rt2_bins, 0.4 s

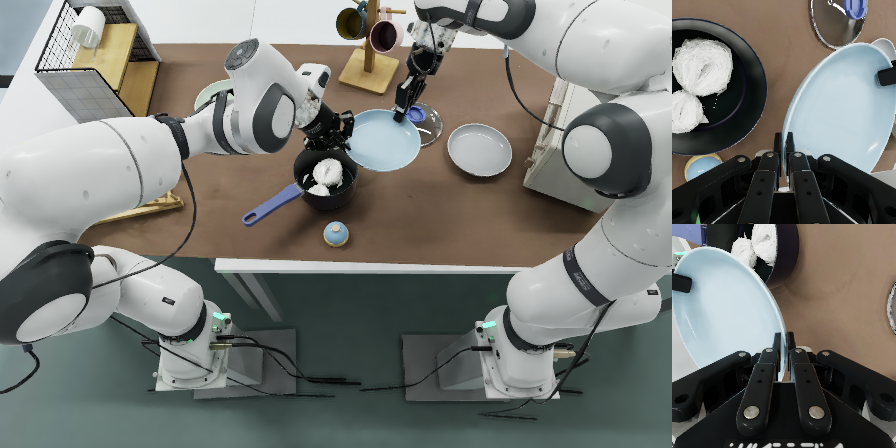R 447 -105 197, -44 31 -84, 69 -49 -54, 9. L 352 25 200, 13 -49 -86, 24 -83 51, 6. Camera -207 19 930, 44 3 -90, 3 -100 -1

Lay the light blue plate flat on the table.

0 128 128 128 128 128 128 254 128 128 128 128 128 128 242
